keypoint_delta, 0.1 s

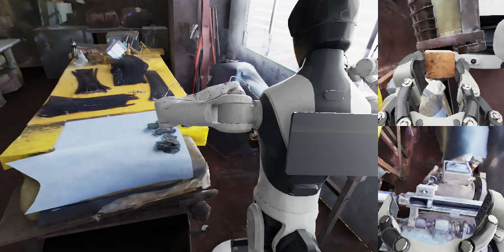R 731 414 1149, -24 59 77, 95 0 30, 120. L 325 601 940, 48 88 1, 5 -1 -100, 43. Camera 780, 0 51 86, 100 -1 0

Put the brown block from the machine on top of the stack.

L497477498503501533497499495
